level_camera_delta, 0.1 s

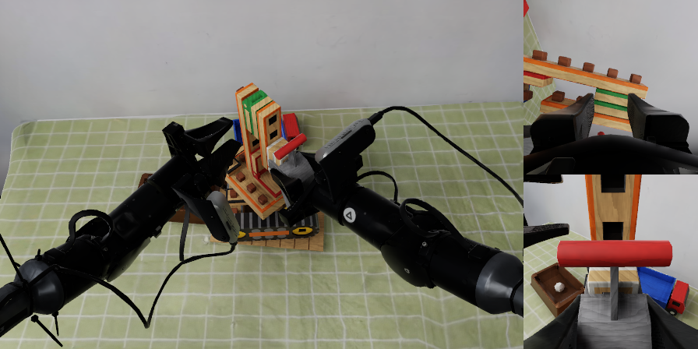R 16 481 319, -62 33 71, 75 -1 66, 41. L -72 431 342, 63 3 77, -17 -97 18, 35. Camera 711, -4 84 54, 100 5 0

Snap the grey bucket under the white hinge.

R500500500500500500493 L522503475513506515499
